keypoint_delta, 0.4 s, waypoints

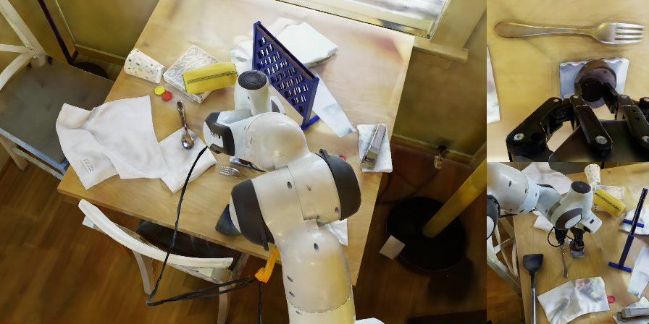R 25 1307 699, 0 100 -1, -93 1 36, 29. Camera 1367, 0 89 45, 100 0 0

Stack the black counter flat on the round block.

R499495500474500513528500492
